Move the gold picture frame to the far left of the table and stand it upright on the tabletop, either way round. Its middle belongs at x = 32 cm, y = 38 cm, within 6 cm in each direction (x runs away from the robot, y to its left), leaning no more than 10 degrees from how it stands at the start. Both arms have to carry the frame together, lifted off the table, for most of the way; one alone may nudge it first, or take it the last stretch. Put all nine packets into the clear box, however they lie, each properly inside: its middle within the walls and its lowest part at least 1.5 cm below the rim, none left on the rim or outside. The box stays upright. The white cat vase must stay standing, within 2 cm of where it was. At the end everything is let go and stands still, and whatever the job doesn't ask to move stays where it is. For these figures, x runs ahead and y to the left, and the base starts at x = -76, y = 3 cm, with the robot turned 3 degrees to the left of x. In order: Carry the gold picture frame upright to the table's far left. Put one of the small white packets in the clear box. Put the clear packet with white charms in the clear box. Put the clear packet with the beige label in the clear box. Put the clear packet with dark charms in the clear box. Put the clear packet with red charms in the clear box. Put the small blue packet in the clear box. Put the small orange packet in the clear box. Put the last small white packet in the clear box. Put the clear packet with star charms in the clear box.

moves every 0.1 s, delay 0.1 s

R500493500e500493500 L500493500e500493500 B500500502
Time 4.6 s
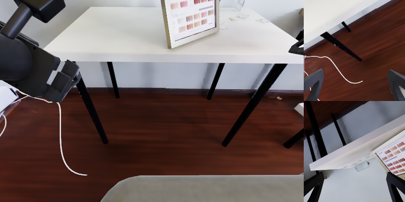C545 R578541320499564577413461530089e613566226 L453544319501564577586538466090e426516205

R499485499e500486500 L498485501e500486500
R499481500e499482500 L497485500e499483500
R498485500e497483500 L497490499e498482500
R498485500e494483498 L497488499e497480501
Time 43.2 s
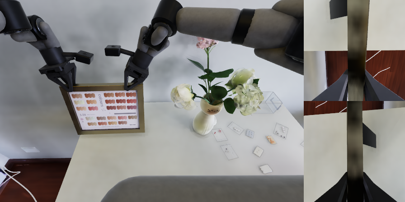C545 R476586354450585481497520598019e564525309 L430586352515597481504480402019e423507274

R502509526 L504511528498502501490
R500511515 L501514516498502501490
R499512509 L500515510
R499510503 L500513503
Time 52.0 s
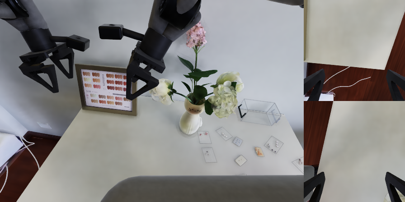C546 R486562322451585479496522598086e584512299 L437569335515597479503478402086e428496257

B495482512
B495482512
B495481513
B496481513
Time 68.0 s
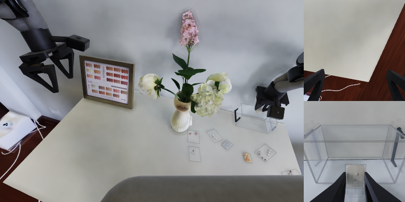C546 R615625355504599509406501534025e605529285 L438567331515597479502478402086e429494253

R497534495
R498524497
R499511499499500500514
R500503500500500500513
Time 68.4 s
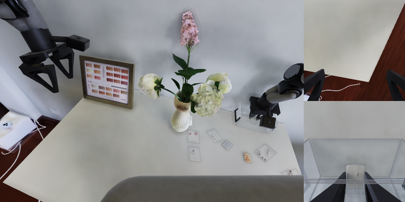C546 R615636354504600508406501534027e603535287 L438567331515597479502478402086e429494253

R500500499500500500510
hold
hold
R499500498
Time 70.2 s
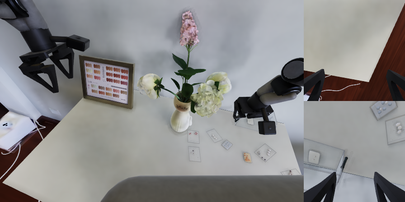C546 R584621340496597523401499487057e610517272 L438567331515597479502478402086e429494253

R452515477507479500510
R462518484505483501506
R481521494503491500500
R490525497500497500500
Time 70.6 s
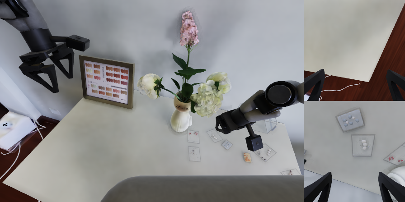C546 R570627334489595530407501464066e610519271 L438567331515597479502478402086e429494253

R497515499
R502506500
R502500501
R503499501
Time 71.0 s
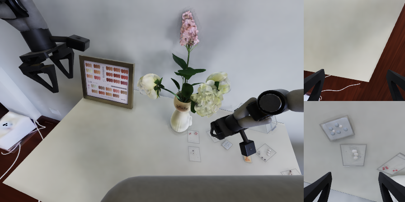C546 R568631333488595529407499463066e610522274 L438567331515597479502478402086e429494253

R503500501
R503500501
R503499501
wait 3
R499510503500501500500
R498520505500503500500
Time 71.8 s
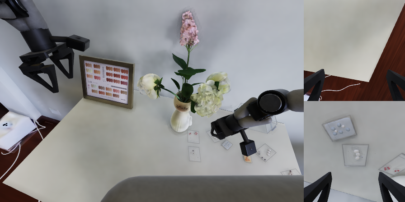C546 R569632334489595529407500464066e610522274 L438567331515597479502478402086e429494253

R495524504
R492522502
R495513504500500501495
R497508502500499501495
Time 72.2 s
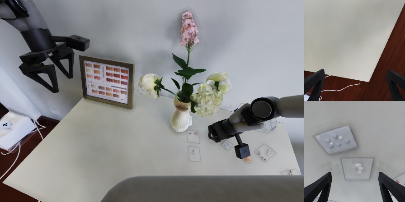C546 R568640335491595529406501466066e608527278 L438567331515597479502478402086e429494253

R497505500500499501493
R497503501
R497502500500500501491
R497503501500500501493
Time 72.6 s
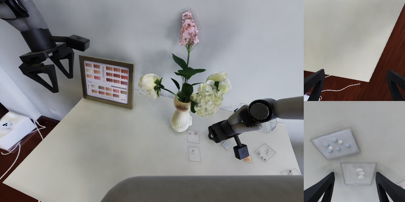C546 R568642336490595529406501465057e608529278 L438567331515597479502478402086e429494253

R498503501500500501489
R500503501500501500492
R501502501500501500483
R502501500500501499486
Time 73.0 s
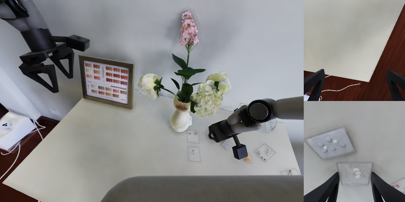C546 R567642336489595529406500465042e608529279 L438567331515597479502478402086e429494253

R502493501500501500489
R502486499500501500489
R501472497500500500489
R502461493
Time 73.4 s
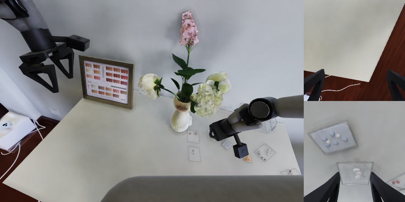C546 R567638335489595529406500465042e608526277 L438567331515597479502478402086e429494253

R502473496
R502489499
R500500497
R499501497
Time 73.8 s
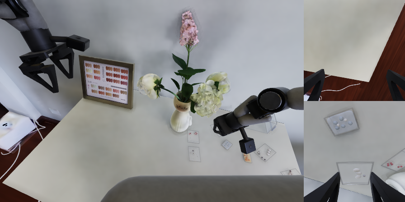C546 R568630335489595530406501465042e609521274 L438567331515597479502478402086e429494253

R499501497
R499500497
hold
hold
R510492504499504500490
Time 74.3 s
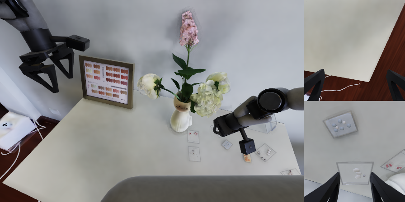C546 R568631335489595530406500465042e609521273 L438567331515597479502478402086e429494253

R521484508497509500490
R538472517496516499490
R550460528496521499490
R558461530495524499490
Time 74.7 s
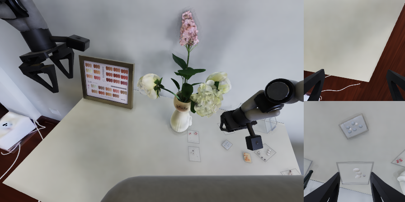C546 R580623338494597523401498484042e609518273 L438567331515597479502478402086e429494253

R561467529493525499490
R562479527492525499490
R559487527493525499490
R541500521494519501490
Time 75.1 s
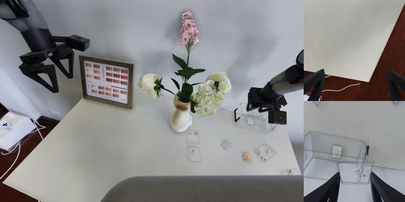C546 R604613348502599515402500517042e608517275 L438567331515597479502478402086e429494253

R530510514495514501490
R511523507497507501490
R499529504
R495538502
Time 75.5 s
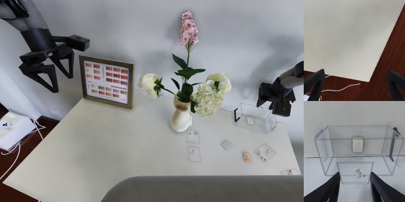C546 R615620353504600508406501534042e605525283 L438567331515597479502478402086e429494253

R498542502
R499536502
R497529502
R497513504501500501514
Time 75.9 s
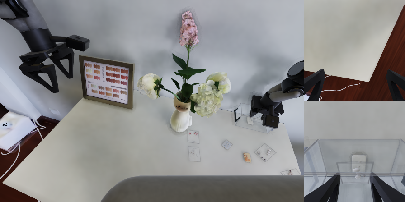C546 R615634352504600507406502534042e604532286 L438567331515597479502478402086e429494253

R497501504501500501512
R499496505502500500509
R500496505
R500496504
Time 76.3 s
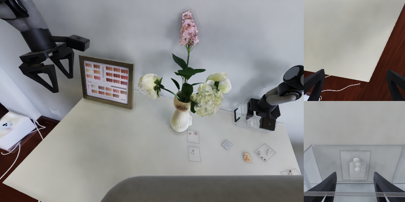C546 R614637352504600507406501534052e603534287 L438567331515597479502478402086e429494253

R499496504
R499497503
R500498502
hold
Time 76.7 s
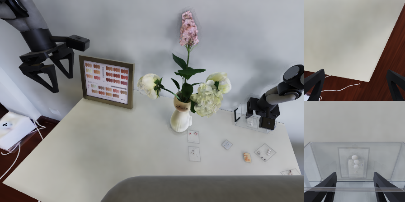C546 R614636353504600508406501534052e603532286 L438567331515597479502478402086e429494253

hold
R500484500
R500470500
R503449499500501500500
R507438494499503499500
R511457470499515500505
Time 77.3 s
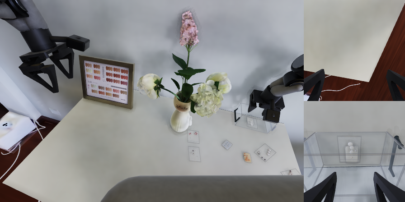C546 R613623353502600508406499534052e605526283 L438567331515597479502478402086e429494253

R515480448499526500505
R522504428496531501507
R524508429496532501505
R521507434498532501506
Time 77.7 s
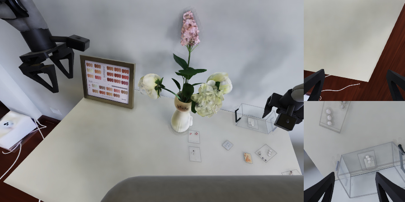C546 R618615330502600505423499564058e613512262 L439565328515597479502478402086e430491250

R517508434498532501500
R517510433497532502506
R517510434497532502505
R514513446498525501505
